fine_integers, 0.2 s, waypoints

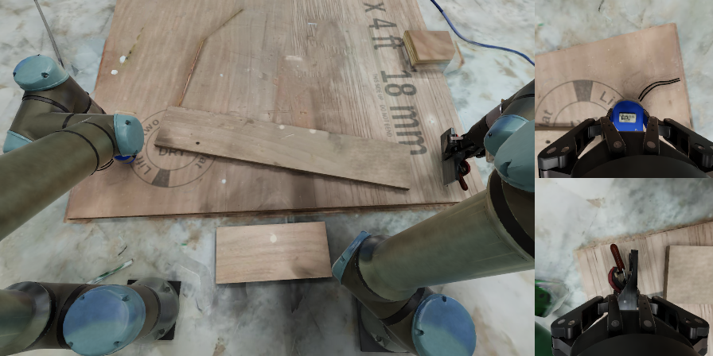R 423 -525 59, 0 0 -100, 14 99 0, 34. L 416 433 52, 0 -1 -100, 16 99 -1, 59. Camera 73 12 750, 36 0 -93, 2 -100 1
42252,-52471,5914,2244,31313,-18,3422,41644,43262,5157,2497,31310,-96,5922

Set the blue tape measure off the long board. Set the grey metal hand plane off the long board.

42226,-52839,3666,2488,31303,-12,0,41609,43554,3196,2524,31319,-97,1943
